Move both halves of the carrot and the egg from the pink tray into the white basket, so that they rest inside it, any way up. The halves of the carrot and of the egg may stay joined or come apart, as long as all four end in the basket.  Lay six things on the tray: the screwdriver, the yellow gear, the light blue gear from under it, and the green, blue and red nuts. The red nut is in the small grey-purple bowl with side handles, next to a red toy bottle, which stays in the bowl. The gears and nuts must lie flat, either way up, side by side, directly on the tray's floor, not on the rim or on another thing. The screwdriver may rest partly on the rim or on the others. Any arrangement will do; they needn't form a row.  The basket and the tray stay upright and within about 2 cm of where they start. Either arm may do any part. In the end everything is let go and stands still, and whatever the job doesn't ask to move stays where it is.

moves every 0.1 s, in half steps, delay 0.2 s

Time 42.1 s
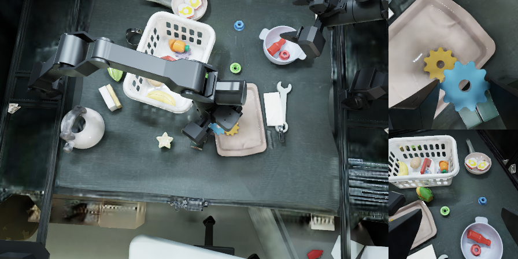C578 R555656347435571527538500592086 L524711308534592479448500415048

L505500509
L501498496
hold
hold
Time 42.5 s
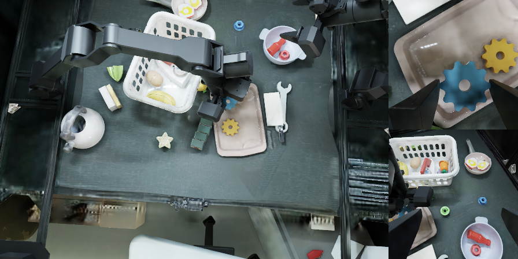C578 R555656347435571527538500592086 L527711315536592483457500410048

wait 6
L502512498
L504524501
L502532498
L502534500
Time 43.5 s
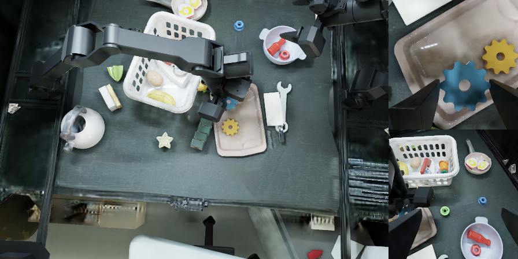C578 R555656347435571527538500592086 L527713315536592483457500410048

L502526500
L500522500
L500522500
L500520500
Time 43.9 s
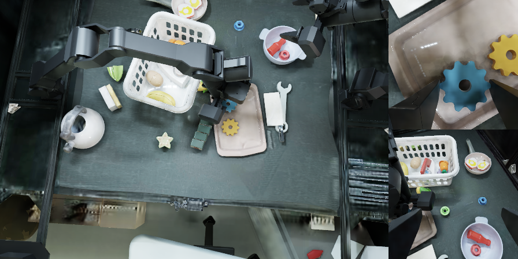C578 R555656347435571527538500592086 L527718315536592483457500410048

L500516500
L498512500
L500508500
L500504500500500498516
